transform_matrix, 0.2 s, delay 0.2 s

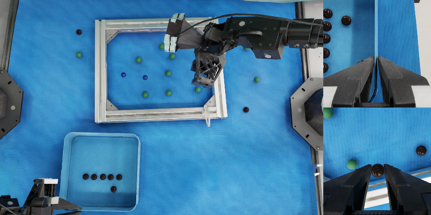R 112 -102 81, 3 18 -98, 98 -21 -1, 14. L -258 193 62, 0 -73 -68, -100 0 0, 3. Camera -159 11 791, 21 -3 -98, 2 -100 3
right matrix: 0.210 0.977 0.034 0.112 0.960 -0.212 0.183 -0.102 0.186 -0.006 -0.983 0.081; gripper: 0.014
left matrix: -0.003 -1.000 0.003 -0.258 -0.681 0.000 -0.732 0.193 0.732 -0.004 -0.681 0.062; gripper: 0.003

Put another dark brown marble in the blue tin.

right matrix: 0.219 0.975 0.038 0.099 0.957 -0.222 0.187 -0.087 0.190 -0.004 -0.982 0.091; gripper: 0.000
left matrix: -0.004 -1.000 0.003 -0.258 -0.681 0.000 -0.732 0.193 0.732 -0.005 -0.681 0.062; gripper: 0.000
